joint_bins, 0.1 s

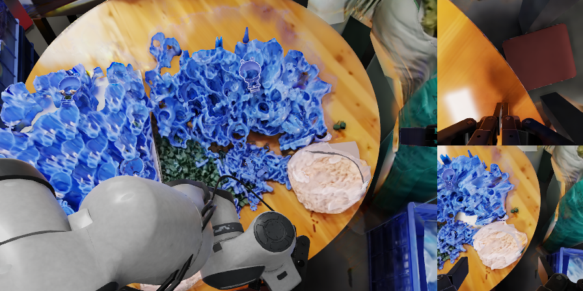R joints -4 -63 -7 -160 -2 126 -9, 353 -360 410, 48 2 -88, 0 -100 -2, 88. L joints -33 17 -26 -149 18 162 30, 193 -83 26, -3 -1 -100, -96 29 3, 4. Camera 73 18 965, 44 -2 -90, -4 -100 0

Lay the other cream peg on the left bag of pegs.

128 128 128 128 128 128 128 255 133 108 124 117 99 120 168 0
